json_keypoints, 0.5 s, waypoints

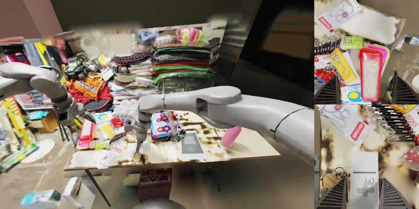R 489 147 25, 0 21 -98, 100 1 0, 74. L 524 460 179, 24 9 -97, -34 94 0, 119. Base. Camera 53 26 684, 80 0 -60, 0 -100 1
{"right": {"points": [488.6, 121.6, 142.4, 441.6, 146.2, 24.8, 536.0, 147.4, 25.2]}, "left": {"points": [494.8, 449.6, 295.1, 500.0, 525.2, 179.0, 547.8, 394.7, 179.3]}, "base": [0.0, 0.0, 0.000]}

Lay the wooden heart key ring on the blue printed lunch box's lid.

{"right": {"points": [471.3, 124.4, 187.4, 430.8, 158.5, 69.5, 525.6, 142.9, 71.6]}, "left": {"points": [494.9, 449.5, 295.0, 499.9, 525.2, 178.9, 547.9, 394.7, 179.2]}}
